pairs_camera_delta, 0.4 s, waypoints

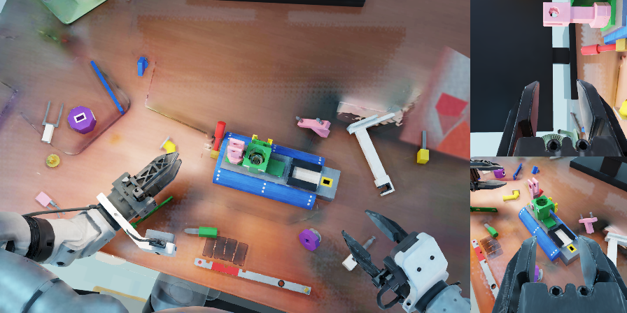R 166 94 778, -60 -63 50, 77 -62 15, 39. L -92 8 880, 74 -65 19, 2 30 95, 36. Camera 961, 0 -23 -97

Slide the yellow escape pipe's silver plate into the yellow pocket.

R: position x=+0 y=+0 z=+0 rotation rx=-0.1 ry=+0.0 rz=+0.0 grip=+1 | L: position x=-16 y=+15 z=+12 rotation rx=-26.4 ry=+7.3 rz=-19.8 grip=+1
